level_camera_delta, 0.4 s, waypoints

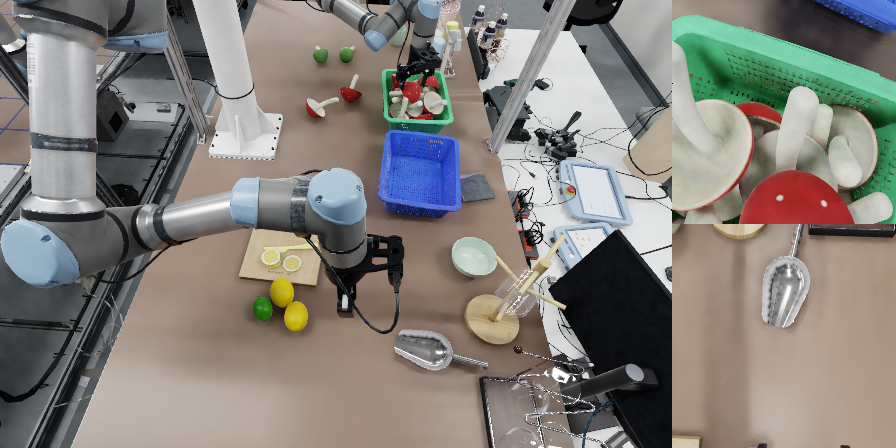R 33 679 294, 9 99 -6, -8 -5 -100, 52. L 306 848 1251, 0 100 0, -96 0 -28, 87. Camera 1011, 1 82 58, 100 -1 0

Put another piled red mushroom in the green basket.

R500500500500500500501 L441416552500500500501
